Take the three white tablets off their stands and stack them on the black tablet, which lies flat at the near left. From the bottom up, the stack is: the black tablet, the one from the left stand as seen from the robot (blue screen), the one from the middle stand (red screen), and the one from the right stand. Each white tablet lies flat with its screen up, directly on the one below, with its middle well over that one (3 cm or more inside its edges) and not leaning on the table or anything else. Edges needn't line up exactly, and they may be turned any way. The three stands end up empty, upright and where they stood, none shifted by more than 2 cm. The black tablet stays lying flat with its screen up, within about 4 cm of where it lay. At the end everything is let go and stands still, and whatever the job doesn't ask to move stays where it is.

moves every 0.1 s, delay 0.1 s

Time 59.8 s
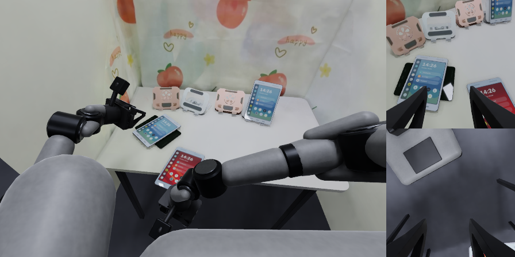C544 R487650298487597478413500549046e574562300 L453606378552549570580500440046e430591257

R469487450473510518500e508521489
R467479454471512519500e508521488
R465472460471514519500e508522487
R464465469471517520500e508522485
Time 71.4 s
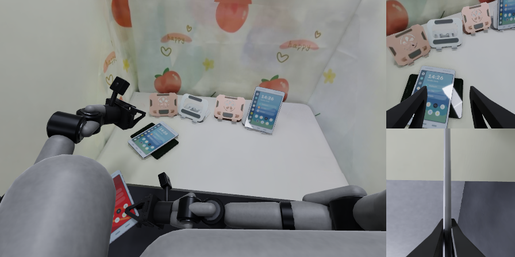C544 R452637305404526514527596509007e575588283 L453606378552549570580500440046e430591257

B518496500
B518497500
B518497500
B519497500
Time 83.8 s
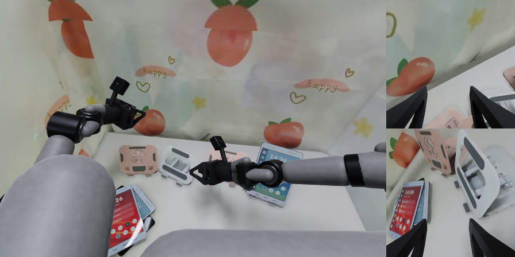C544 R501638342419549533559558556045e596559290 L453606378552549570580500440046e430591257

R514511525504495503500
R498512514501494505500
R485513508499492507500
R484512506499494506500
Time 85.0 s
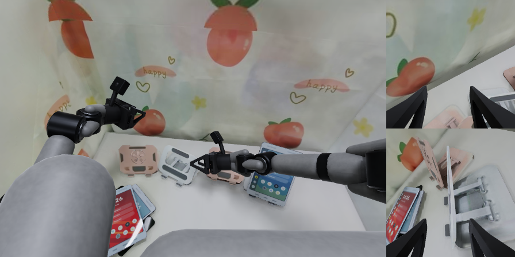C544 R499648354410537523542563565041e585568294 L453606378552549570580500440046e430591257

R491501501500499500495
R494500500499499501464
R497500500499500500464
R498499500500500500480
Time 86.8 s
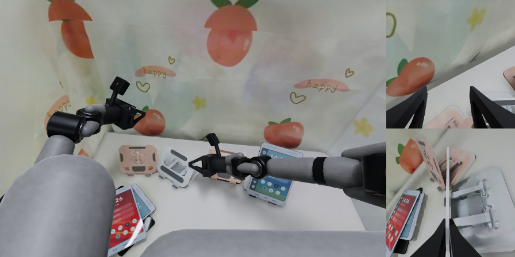C544 R495648352411537528546563562003e585570293 L453606378552549570580500440046e430591257

R499500495499504501498
R500500495500505501498
R500499495500504501498
R501500498500502501532
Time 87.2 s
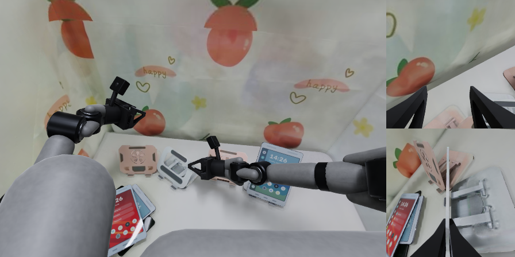C544 R495648350413536532549564560003e586571292 L453606378552549570580500440046e430591257

R502499501500501501532
R502499501500500501523
R502500501500500501505
R502500501
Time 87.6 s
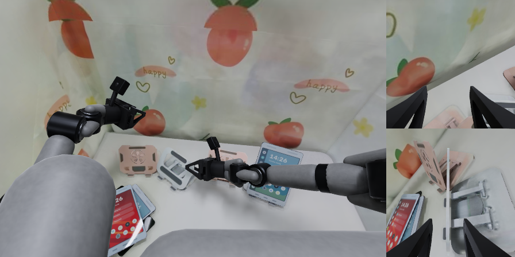C544 R494648350413536533549564560033e586571291 L453606378552549570580500440046e430591257

hold
hold
hold
hold
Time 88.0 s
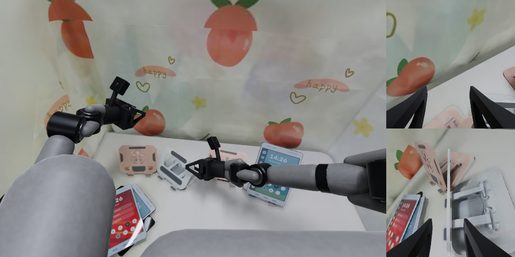C544 R495647350412535533548564560034e587571291 L453606378552549570580500440046e430591257

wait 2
R507498497
R513495494
R523492490500500499511
R528486490500500499511
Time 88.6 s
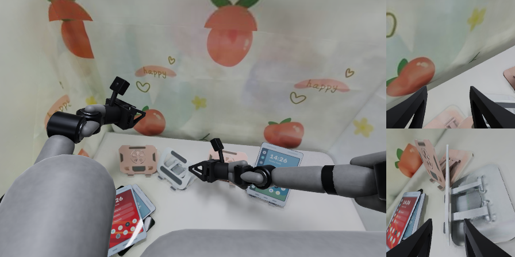C544 R499647347412536533548565559038e591567289 L453606378552549570580500440046e430591257

R539483492500498496507
R547482494501497494500
R553481497501496492500
R553481495500495492500
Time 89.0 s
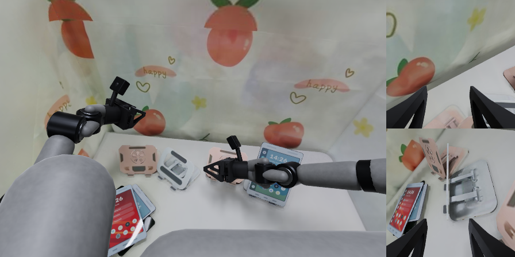C544 R516640344414541530550561561045e601556286 L453606378552549570580500440046e430591257

R552481494500495492500
R552481494501495491500
R552481493501495491500
R552481493501495491500
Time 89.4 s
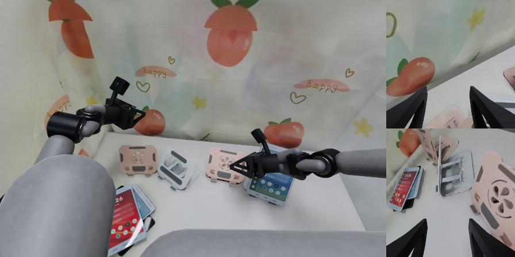C544 R537632341417550524552556565045e609541280 L453606378552549570580500440046e430591257

R552481494501494491500
R552481493500494491500
R552481494500495491500
R553481493501495491500
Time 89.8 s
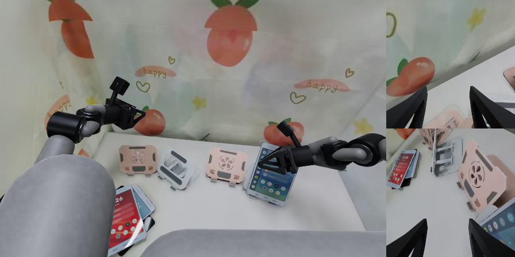C544 R557624338421558518552550569045e613529272 L453606378552549570580500440046e430591257

R553482493501495491500
R554483493500496491500
R546485494500496492500
R538487495500496493500
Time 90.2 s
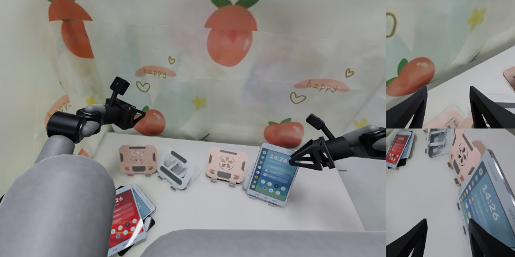C544 R577617336426566514553544573045e615521265 L453606378552549570580500440046e430591257

R527492496500497495500
R520494497500498496500
R510497498
R504499500
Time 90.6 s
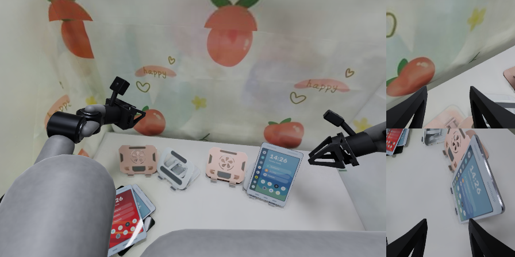C544 R585614334429570512553541575045e615518263 L453606378552549570580500440046e430591257

hold
hold
R501502499
R501502499
hold
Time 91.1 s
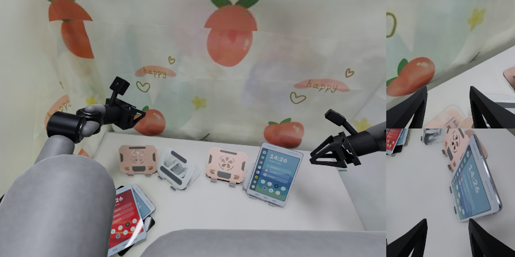C544 R585614334429570511553541575045e615518263 L453606378552549570580500440046e430591257

hold
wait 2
R505506507499500501500
R510512515
R506521521497497504500
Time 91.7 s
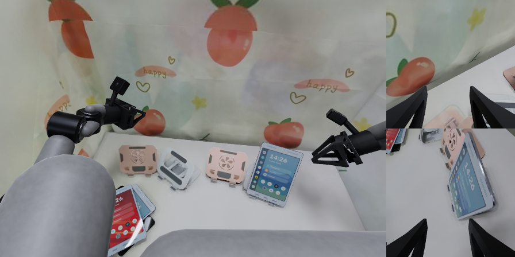C544 R589615338430571512554541574045e614521266 L453606378552549570580500440046e430591257

R499528520495493507500
R495524515496494506500
R485523507496495505500
R481520504497496505500
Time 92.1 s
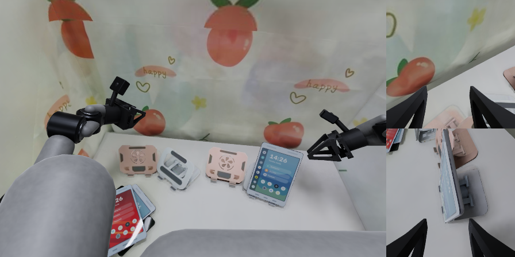C544 R589625344425566502545549574045e611531277 L453606378552549570580500440046e430591257

R484516503498497504500
R484513500499497504500
R487510501499497503500
R488510500499498502500
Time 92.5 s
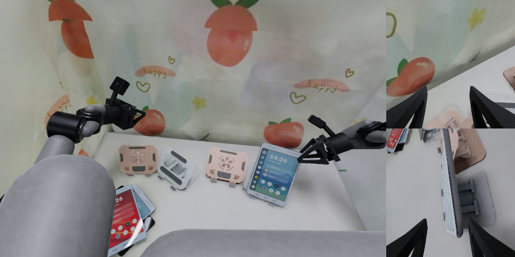C544 R585630345422563498541553575045e610536280 L453606378552549570580500440046e430591257

R489508501499498502500
R491506501
R492505500
R492506499
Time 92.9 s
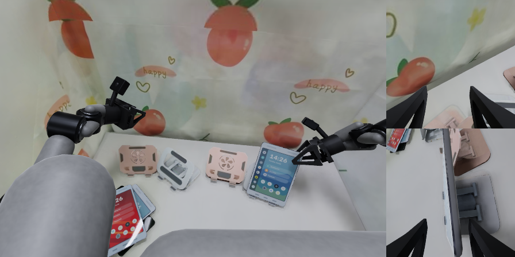C544 R581632345421562496539554575045e609538282 L453606378552549570580500440046e430591257

R494505499
R494502498500500501484
R495499497500500501484
R496498498501500501463
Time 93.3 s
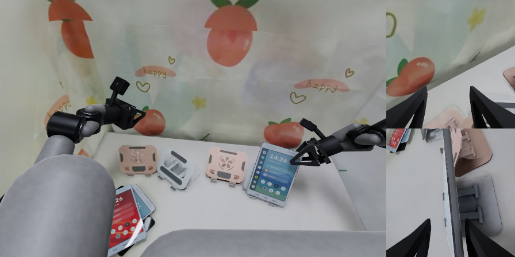C544 R579633344421561496538554575020e608538282 L453606378552549570580500440046e430591257

R499500499501501500472
R499500500500501501487
R498500501500500501494
R498499501501500501493
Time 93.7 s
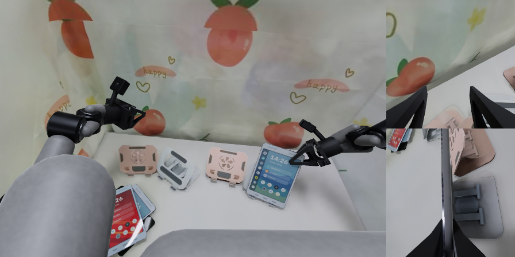C544 R579633344421561496538554575007e609537281 L453606378552549570580500440046e430591257

R498500501501500500493
R498499501
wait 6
R499489498499501501493
R498478495498502502493
R488471481495506504494
R479469469494509506494
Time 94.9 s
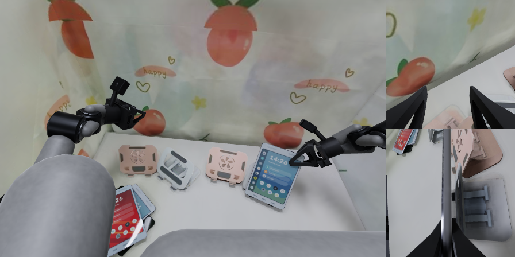C544 R576627340419559497540558571007e611534278 L453606378552549570580500440046e430591257

R463482474491511508494
R454496487489513508494
R444505498490512509494
R438509499490510511494
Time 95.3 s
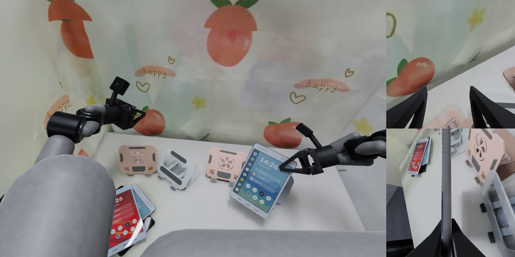C544 R559624333414550506544571555007e613531274 L453606378552549570580500440046e430591257

R439512499489510510494
R439512498489510510494
R438509498490510510494
R437508497491509510494
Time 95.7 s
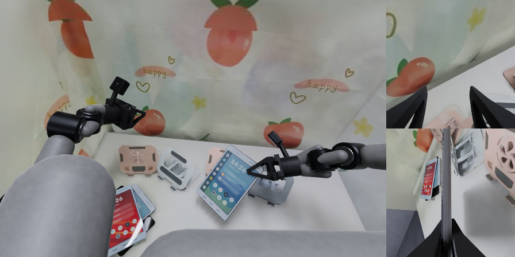C544 R536631332410541513543583535007e610541279 L453606378552549570580500440046e430591257

R437505496493508509494
R438505493493508509494
R437504490493507508494
R438503489494506508494
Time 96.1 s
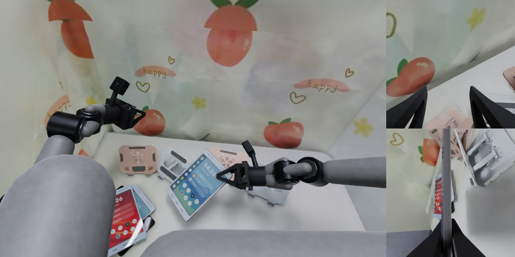C544 R510635329409534522539590520007e604554283 L453606378552549570580500440046e430591257

R437501486495505508494
R437500484496505507494
R437499481496504506494
R437498479496503506494
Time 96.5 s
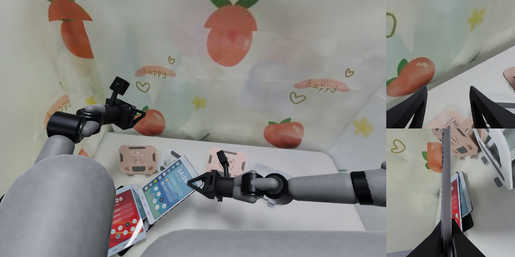C544 R490637325409531527535593512007e596566285 L453606378552549570580500440046e430591257

R437497478497502506494
R438498479497503506494
R440500480497503505494
R439501479498502505494
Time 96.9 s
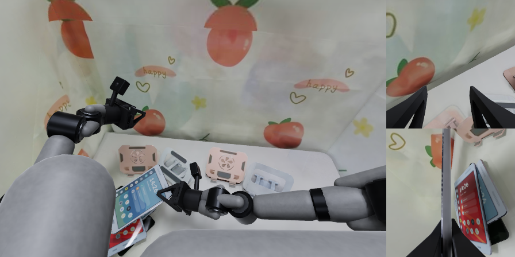C544 R464639316409528531531595504007e582580285 L453606378552549570580500440046e430591257

R455508485499501505494
R471515490500500504494
R487516495
R494513500
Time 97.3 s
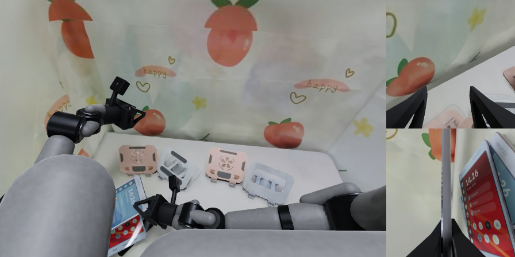C544 R456647312410528532530595501007e573588283 L453606378552549570580500440046e430591257

R493499501502499503494
R492493502502499504494
R494493501502499503494
R495493501501499502494
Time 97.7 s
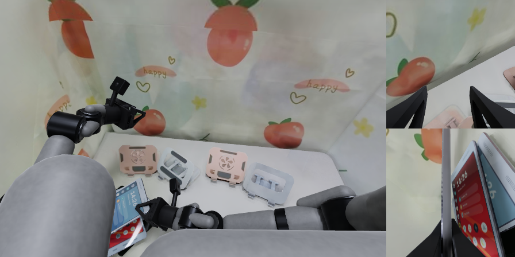C544 R455649312409527533529596502007e571589283 L453606378552549570580500440046e430591257

R495493501
R495493500501499503494
R496494500
R497496500
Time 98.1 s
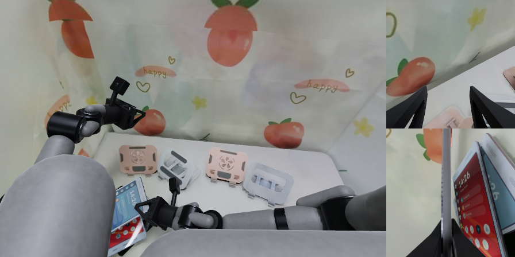C544 R455647313409525532528596503007e571589283 L453606378552549570580500440046e430591257

R498498499
hold
hold
hold
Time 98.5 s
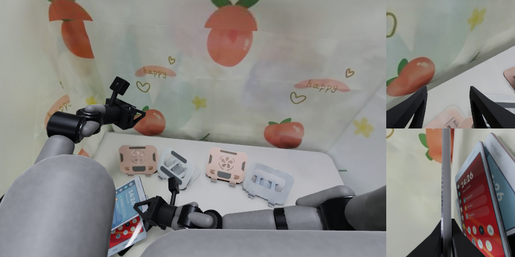C544 R454647313409525532527596503007e571589283 L453606378552549570580500440046e430591257

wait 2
R500506500
R500513500
R501516500500500498514
R502514499
R500509500500500497518
